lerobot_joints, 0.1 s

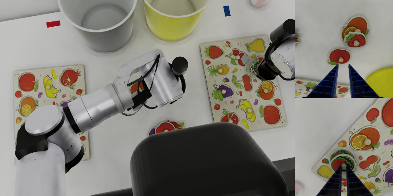R joints -27 -66 35 -95 -58 69 78, 358 -379 39, 9 -9 -99, -66 74 -13, 12. L joints -62 14 -63 -80 44 80 -98, 363 -70 49, 16 -7 -98, 91 40 12, 25. Camera 104 31 1112, 21 -4 -98, -20 -98 0
{"right_j1.pos": -27.1, "right_j2.pos": -65.8, "right_j3.pos": 35.2, "right_j4.pos": -95.0, "right_j5.pos": -58.0, "right_j6.pos": 68.6, "right_j7.pos": 77.7, "right_grip.pos": 11, "left_j1.pos": -62.1, "left_j2.pos": 13.5, "left_j3.pos": -62.8, "left_j4.pos": -79.6, "left_j5.pos": 43.6, "left_j6.pos": 79.9, "left_j7.pos": -97.8, "left_grip.pos": 24}

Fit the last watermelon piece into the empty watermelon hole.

{"right_j1.pos": -26.6, "right_j2.pos": -65.5, "right_j3.pos": 34.9, "right_j4.pos": -94.7, "right_j5.pos": -57.2, "right_j6.pos": 68.2, "right_j7.pos": 80.0, "right_grip.pos": 0, "left_j1.pos": -62.4, "left_j2.pos": 13.7, "left_j3.pos": -63.5, "left_j4.pos": -79.1, "left_j5.pos": 44.5, "left_j6.pos": 77.9, "left_j7.pos": -93.4, "left_grip.pos": 24}
